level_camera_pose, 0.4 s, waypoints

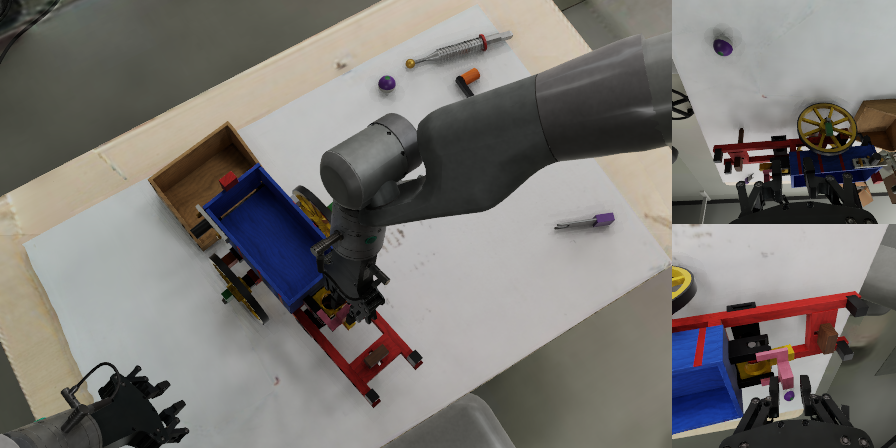R 13 884 188, -7 94 -32, 65 -20 -73, 20. L -188 845 74, 38 86 33, -65 0 76, 21. Camera 1038, 0 95 31, 100 0 0
R503721297493594468565480427020 L453711268538586533435500576021

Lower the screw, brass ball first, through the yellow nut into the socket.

R506714303492596473563483424026 L453711268538586533435500576020
